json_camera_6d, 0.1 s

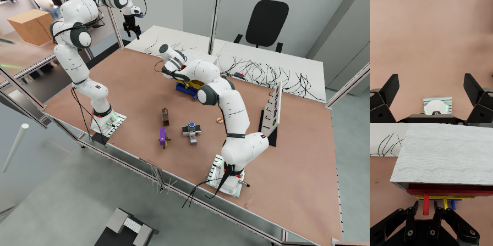R -53 -423 1338, 24 16 96, 88 37 -28, 50. L -410 -685 1265, -2 62 79, 87 40 -29, 88. Camera 1069, 0 -59 -81
{"right": {"position": [-0.053, -0.423, 1.338], "rotation": [0.403, -0.914, 0.051, 0.883, 0.373, -0.283], "gripper": 0.050}, "left": {"position": [-0.410, -0.685, 1.265], "rotation": [0.496, -0.678, 0.542, 0.868, 0.399, -0.294], "gripper": 0.088}}

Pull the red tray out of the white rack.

{"right": {"position": [-0.055, -0.423, 1.339], "rotation": [0.409, -0.911, 0.049, 0.881, 0.380, -0.282], "gripper": 0.051}, "left": {"position": [-0.410, -0.685, 1.265], "rotation": [0.496, -0.678, 0.542, 0.868, 0.399, -0.294], "gripper": 0.088}}
